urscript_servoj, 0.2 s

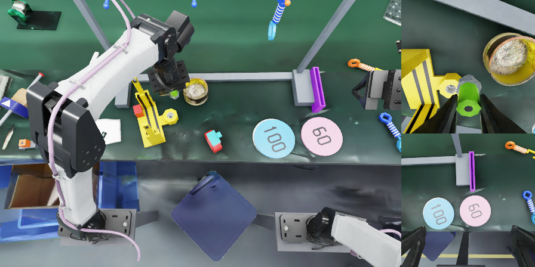R joints -13 76 90 -78 -7 -11, 281 -351 294, 45 3 -89, 0 -100 -3, 90. L joints -29 125 110 -73 0 -48, 381 100 106, 4 -2 -100, 32 -95 3, 23. Camera 55 3 715, 30 2 -95, 2 -100 -2
servoj([-0.2228, 1.3206, 1.5686, -1.3643, -0.1245, -0.1856]) # right
rq_move(0) # right
servoj([-0.5070, 2.1898, 1.9262, -1.2673, 0.0018, -0.8327]) # left
rq_move(190) # left

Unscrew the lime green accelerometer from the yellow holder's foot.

servoj([-0.4470, 2.3244, 2.1007, -1.3541, 0.0045, -0.7293]) # left
rq_move(255) # left
